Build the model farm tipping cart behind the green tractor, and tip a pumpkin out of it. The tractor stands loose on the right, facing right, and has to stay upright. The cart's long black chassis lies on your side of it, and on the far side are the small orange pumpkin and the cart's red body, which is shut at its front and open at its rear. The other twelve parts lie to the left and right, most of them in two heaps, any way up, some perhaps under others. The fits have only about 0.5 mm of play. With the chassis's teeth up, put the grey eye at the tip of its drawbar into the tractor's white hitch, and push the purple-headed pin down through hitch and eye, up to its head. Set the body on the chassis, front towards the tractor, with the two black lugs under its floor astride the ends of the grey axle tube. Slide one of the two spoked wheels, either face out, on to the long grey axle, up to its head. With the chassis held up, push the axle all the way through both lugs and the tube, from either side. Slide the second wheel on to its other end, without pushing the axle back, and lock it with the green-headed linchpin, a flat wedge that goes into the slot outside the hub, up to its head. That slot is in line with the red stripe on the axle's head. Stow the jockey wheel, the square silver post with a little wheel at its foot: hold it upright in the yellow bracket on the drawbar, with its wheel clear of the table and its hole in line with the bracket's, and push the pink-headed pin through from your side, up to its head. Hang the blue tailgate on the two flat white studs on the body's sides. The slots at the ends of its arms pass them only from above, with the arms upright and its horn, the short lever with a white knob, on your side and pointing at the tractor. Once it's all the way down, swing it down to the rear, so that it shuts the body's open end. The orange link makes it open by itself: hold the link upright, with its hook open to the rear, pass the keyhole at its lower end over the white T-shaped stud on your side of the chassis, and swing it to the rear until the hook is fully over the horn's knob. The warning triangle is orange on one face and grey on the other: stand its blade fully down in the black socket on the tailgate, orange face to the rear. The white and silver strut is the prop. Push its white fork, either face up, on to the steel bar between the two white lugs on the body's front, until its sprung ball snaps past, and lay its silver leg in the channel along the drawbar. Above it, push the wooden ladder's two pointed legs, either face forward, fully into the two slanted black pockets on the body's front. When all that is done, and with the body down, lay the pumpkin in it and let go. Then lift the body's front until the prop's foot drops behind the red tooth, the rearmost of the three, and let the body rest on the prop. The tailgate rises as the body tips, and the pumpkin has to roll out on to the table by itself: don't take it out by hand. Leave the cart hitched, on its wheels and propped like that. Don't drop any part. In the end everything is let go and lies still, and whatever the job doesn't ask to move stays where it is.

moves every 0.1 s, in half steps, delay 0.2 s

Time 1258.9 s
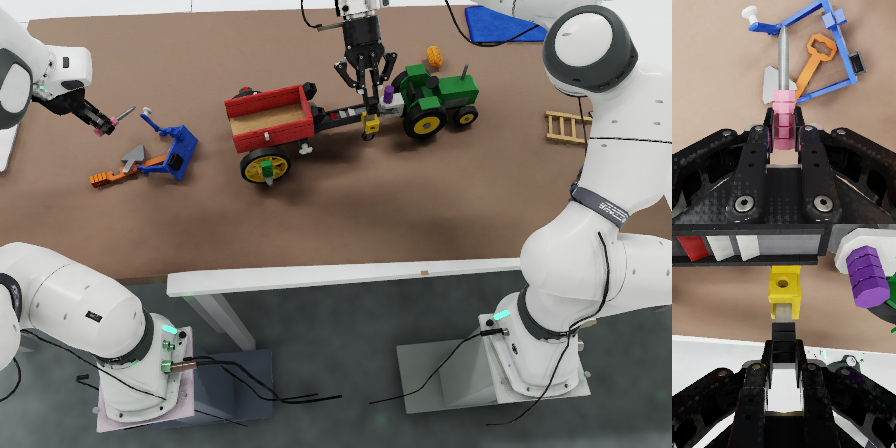C563 R521692421517577439596500527021e596627387 L383690402511598519581503442018e368599273

L500508500
L500506500
L500504502
L502502502
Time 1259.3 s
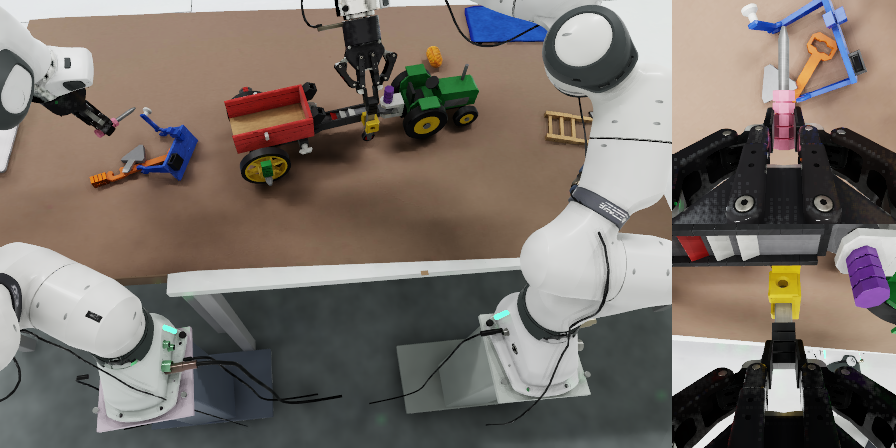C563 R521692421517577439596500527021e596627387 L383690402510598519581503442018e368599273

L502502504
L502502504
hold
hold
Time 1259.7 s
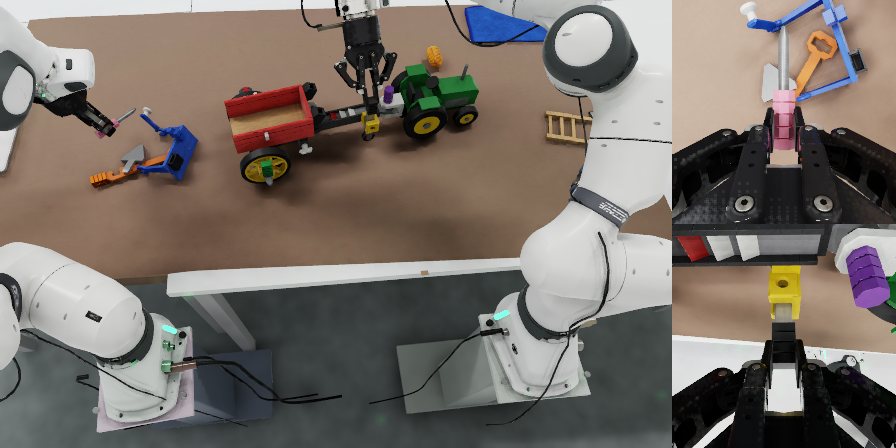C563 R521692421517577439596500527021e596627387 L384691401510598519581503442018e368599273

hold
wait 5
L512494499500498502490
L524484498500496502490
L550470495500492504490
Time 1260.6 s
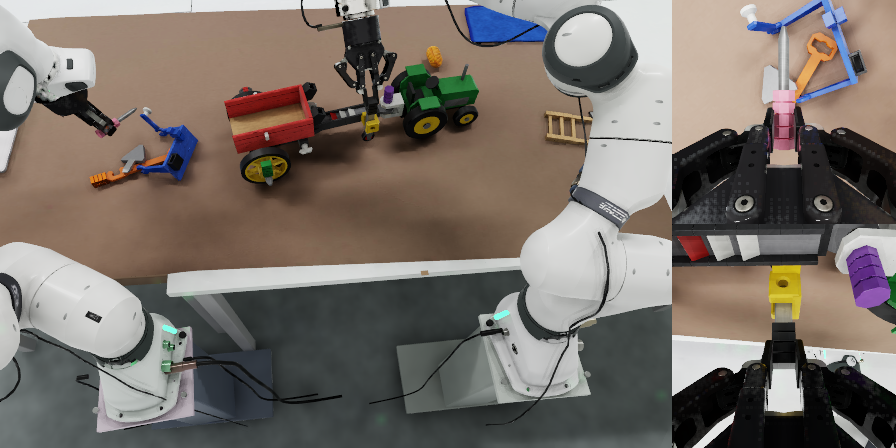C563 R521692421517577439596500527021e596627387 L384691402510598519581504442018e368599273

L571458493500488504490
L577454487498488504490
L585454481498486502490
L591456480498486500490
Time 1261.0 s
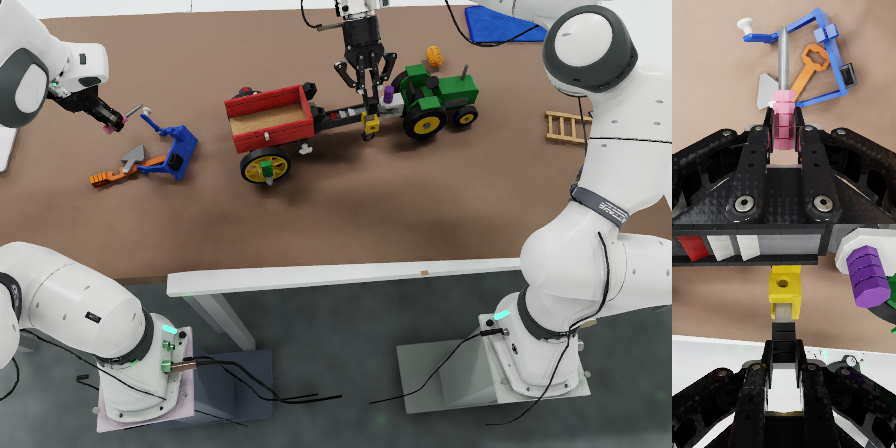C563 R521692421517577439596500527021e596627387 L391687403505598521584507446018e369598273

L598454478498484498490
L604460477496484498490
L604464477496484498490
L604470477496484498490
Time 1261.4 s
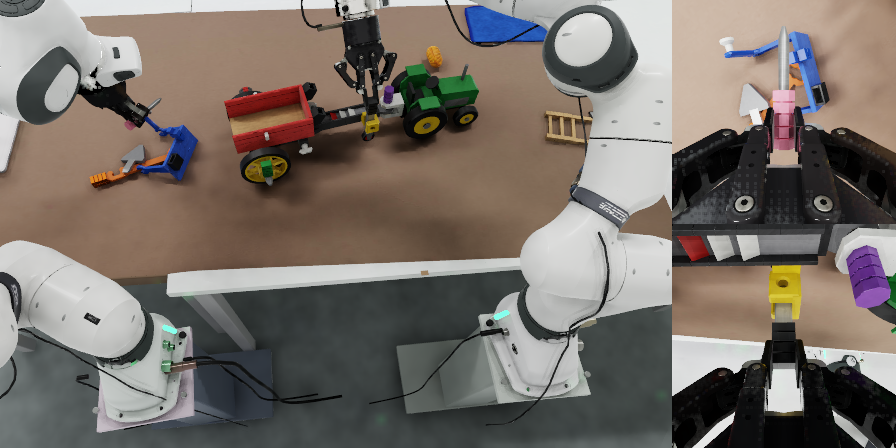C563 R521692421517577439596500527021e596627387 L404684402500597522588511453018e371597274

L575478483494490498490
L575484485494488498490
L581488487492486497490
L595490486492484499490
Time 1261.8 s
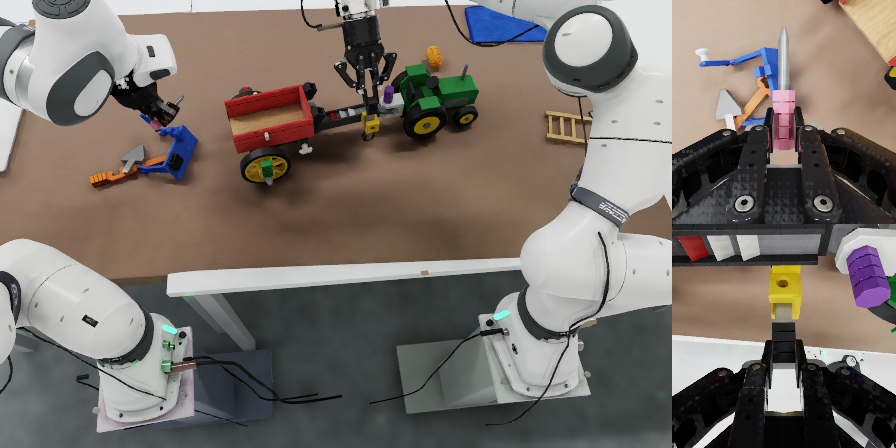C563 R521692421517577439596500527021e596627387 L416681400498597524590512458018e373596274

L579490489492490499490
L583492489492490499490
L585492489492486499490
L597492488494484500490
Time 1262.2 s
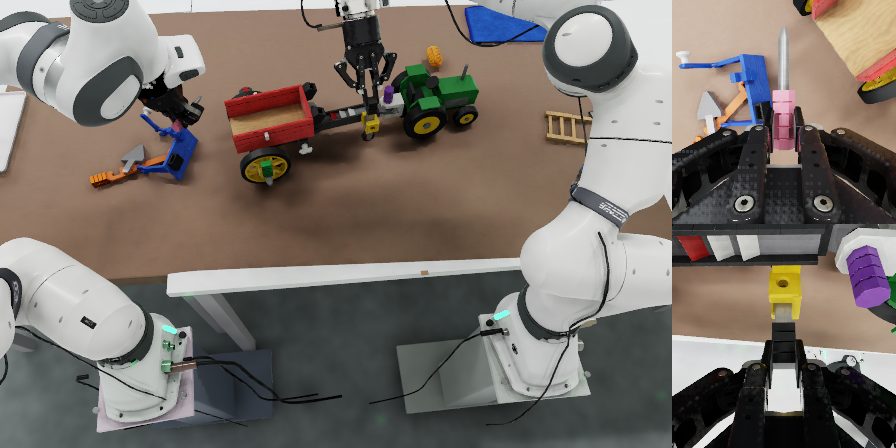C563 R521692421517577439596500527021e596627387 L427681398496597525592513464018e376595277

L579492489494488500490
L583494489492488499490
L587494490492486499490
L599494486492484499490
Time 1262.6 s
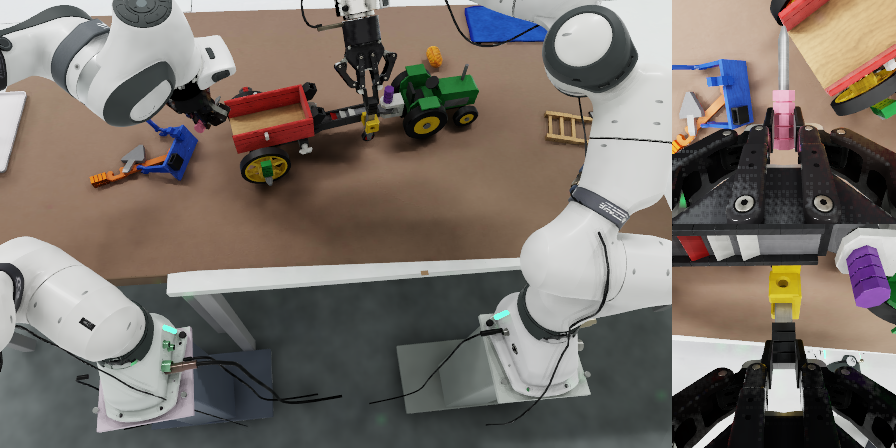C563 R521692421517577439596500527021e596627387 L439681398493596526594515470018e381592282

L581494487492488501490
L585494485492488501490e552484537
L587496486492486501490
L597494484492484501490
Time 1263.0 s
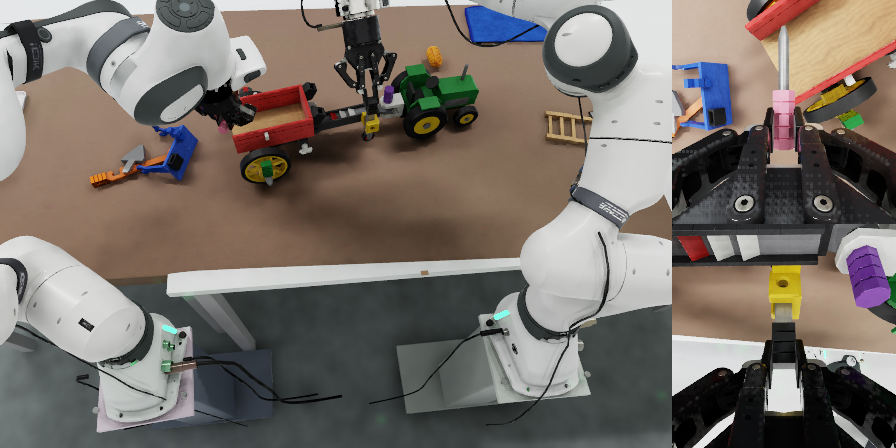C563 R521692421517577439596500527021e596627387 L449680397491596527596516476018e385590286

L573494489492486501490
L575496491490486501490
L579496493490484501490
L589496490492482501490
